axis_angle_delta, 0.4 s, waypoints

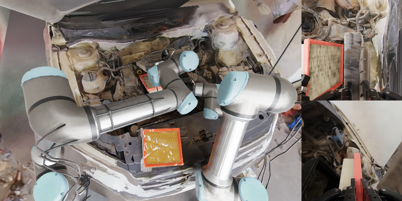R 568 -75 139, 23 95 -22, 36 13 92, 13. L 609 -49 291, 66 25 -71, 67 24 70, 23. Camera -86 24 983, 55 -1 -84, 1 -100 2

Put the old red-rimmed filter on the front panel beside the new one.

right position: -3.2 -1.2 4.3; rotation: 0.71 -0.70 -0.02 0.2; gripper: 0.0
left position: 0.0 0.0 0.0; rotation: -0.31 0.94 -0.10 0.1; gripper: 0.0
